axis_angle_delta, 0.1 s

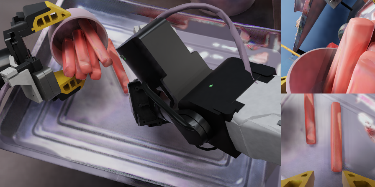R 293 21 310, 52 26 -81, 31 -95 -11, 30. L 354 144 362, 43 -90 -1, -48 -22 -85, 84. Camera -2 0 845, 48 7 -87, 3 -100 -6

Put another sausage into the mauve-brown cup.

right position: -0.1 -0.6 0.0; rotation: -0.33 -0.94 -0.10 4.7; gripper: 3.0
left position: 0.0 0.0 0.0; rotation: -0.48 0.71 -0.52 0.1; gripper: 7.3
